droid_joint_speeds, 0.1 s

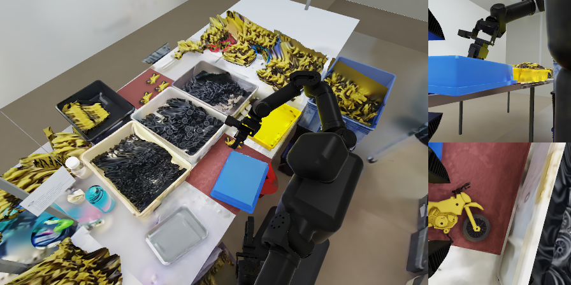R joints 67 -129 -52 -111 -137 30 -40, 462 -190 18, 33 10 -94, 27 -96 -1, 71. L joints -38 92 -116 -129 -64 11 53, 159 147 30, 47 -88 0, 0 0 -100, 85. Camera 116 506 1132, 33 -46 -82, -82 -58 0

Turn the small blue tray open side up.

[-0.03, 0.03, -0.01, -0.03, -0.01, 0.01, -0.01, 0.23, -0.01, -0.02, 0.01, -0.02, 0.00, 0.01, -0.03, 0.09]
